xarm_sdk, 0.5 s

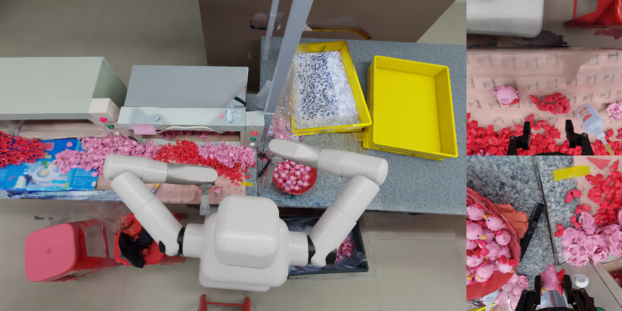R 403 -100 131, 18 11 -98, 15 98 14, 31. L 263 190 78, 9 11 -99, -10 99 10, 49. Camera 21 40 1277, 32 2 -95, 6 -100 1
right.set_servo_cartesian([402.9, -99.7, 130.9, 171.6, 9.4, 169.6])
right.set_gripper_position(374)
left.set_servo_cartesian([262.8, 189.6, 78.3, 173.9, 5.6, -174.7])
left.set_gripper_position(595)

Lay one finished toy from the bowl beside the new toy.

right.set_servo_cartesian([285.2, 53.5, 122.8, 174.5, 10.6, 232.5])
right.set_gripper_position(290)
left.set_servo_cartesian([262.8, 189.8, 78.4, 173.9, 5.6, -174.7])
left.set_gripper_position(612)
